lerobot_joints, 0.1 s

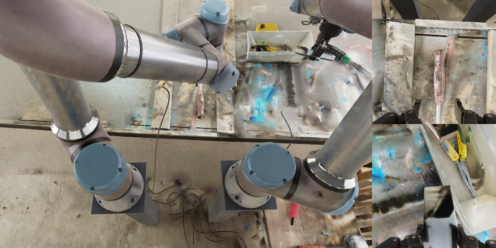R joints -110 -113 -103 -54 91 96, 502 -532 109, 0 1 -100, 90 -44 -1, 50. L joints 35 -82 124 -131 -90 -52, 363 -82 108, -1 1 -100, 4 100 1, 51. Camera -178 12 840, 45 -3 -89, -3 -100 2
{"right_j1.pos": -110.2, "right_j2.pos": -113.3, "right_j3.pos": -102.8, "right_j4.pos": -54.0, "right_j5.pos": 90.6, "right_j6.pos": 96.5, "right_grip.pos": 57, "left_j1.pos": 35.0, "left_j2.pos": -82.3, "left_j3.pos": 124.3, "left_j4.pos": -130.9, "left_j5.pos": -90.2, "left_j6.pos": -52.1, "left_grip.pos": 58}

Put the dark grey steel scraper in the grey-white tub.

{"right_j1.pos": -102.4, "right_j2.pos": -118.3, "right_j3.pos": -94.4, "right_j4.pos": -57.5, "right_j5.pos": 90.6, "right_j6.pos": 84.7, "right_grip.pos": 11, "left_j1.pos": 34.9, "left_j2.pos": -83.8, "left_j3.pos": 125.7, "left_j4.pos": -131.0, "left_j5.pos": -90.3, "left_j6.pos": -52.1, "left_grip.pos": 58}
